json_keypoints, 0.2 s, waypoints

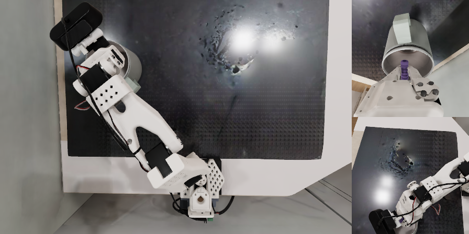R 234 183 97, 29 22 -93, -60 80 1, 6. Camera 163 21 544, -8 6 -100, -1 -100 -6
{"arm": {"points": [199.4, 155.8, 209.2, 241.9, 172.1, 97.4, 226.3, 193.2, 97.6]}}

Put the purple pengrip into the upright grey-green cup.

{"arm": {"points": [199.3, 156.0, 184.3, 241.1, 175.7, 73.1, 229.2, 191.7, 73.2]}}
